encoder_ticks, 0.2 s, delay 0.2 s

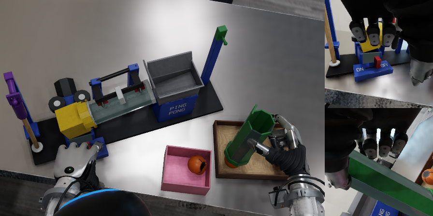R joints 34 -34 -37 -25 31 -4 1, 209 -324 183, 76 65 0, -65 76 -1, 46, tips 7 -73 140, 8 -137 137, 15 -88 86, 26 -93 78, 38 -100 70. L joints -42 31 -52 -34 67 52 -46, 269 -23 79, -4 -42 -91, 96 -25 7, 63, tips -2 66 132, -2 151 131, 11 95 81, 26 99 78, 41 103 69. Camera 2 12 865, 40 -24 -89, -34 -94 9
2438,1657,1623,1759,2404,2005,2062,46,7,-73,140,8,-137,137,15,-88,86,26,-93,78,38,-100,70,1567,2404,1455,1657,2808,2634,1524,63,-2,66,132,-2,151,131,11,95,81,26,99,78,41,103,69

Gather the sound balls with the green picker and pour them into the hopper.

2410,1686,1678,1815,2344,1950,2065,0,7,-73,140,8,-137,137,15,-88,86,26,-93,78,38,-100,70,1567,2404,1455,1657,2808,2634,1524,66,-2,66,132,-2,150,131,11,95,81,26,99,78,41,103,69
